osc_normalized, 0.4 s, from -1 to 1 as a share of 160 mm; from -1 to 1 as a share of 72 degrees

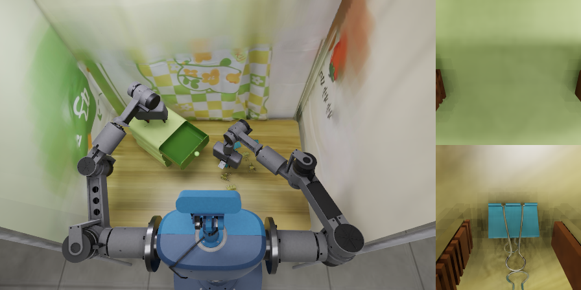R 431 -43 25, 7 4 -100, 53 85 8, 41. L 546 279 236, 21 -1 -98, 1 -100 1, 68. Camera -116 -37 1232, 47 3 -88, 2 -100 -2

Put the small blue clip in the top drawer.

[-0.003, 0.001, -0.026, 0.000, 0.000, 0.000, -0.22, 0.000, 0.000, 0.000, 0.000, 0.000, 0.000, -1.00]
